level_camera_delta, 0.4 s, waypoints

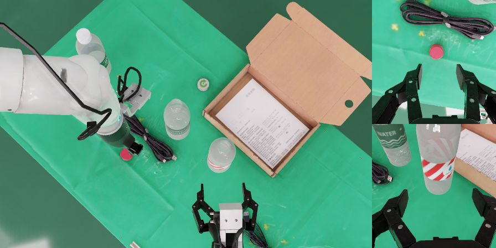R 86 1090 127, -2 54 84, 100 0 2, 92. L -148 1074 219, 0 100 0, 86 0 -51, 52. Camera 1181, 0 97 24, 100 0 0

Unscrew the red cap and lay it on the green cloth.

R501498501500500499501 L500500500500500500501
